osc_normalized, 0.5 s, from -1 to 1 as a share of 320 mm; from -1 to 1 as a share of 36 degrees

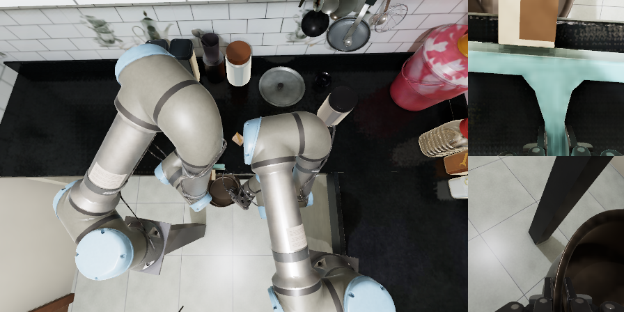R 219 52 -134, -33 44 -83, 48 84 26, 12. L 412 219 28, 22 5 -97, -24 97 -1, 20. Camera 137 -3 1021, 27 8 -96, 17 -98 -3

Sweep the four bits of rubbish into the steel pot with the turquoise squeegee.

[0.000, 0.000, 0.000, 0.000, 0.000, 0.000, 1.00, -0.068, -0.014, 0.012, 0.000, 0.000, 0.000, 1.00]
